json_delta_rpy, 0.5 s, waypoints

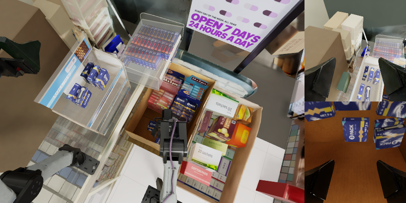R 281 -94 128, -4 0 -100, -3 -100 0, 87. L 256 315 875, 94 33 -8, 34 -94 0, 87. Camera 159 -87 1228, 27 13 -95, 43 -90 0

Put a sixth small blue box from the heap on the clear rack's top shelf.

{"right": {"position": {"x": -14.0, "y": -2.0, "z": -70.5}, "rotation": {"roll": -0.9, "pitch": 2.1, "yaw": 0.2}}, "left": {"position": {"x": -0.3, "y": -0.2, "z": 0.2}, "rotation": {"roll": 0.1, "pitch": -0.1, "yaw": -0.1}}}
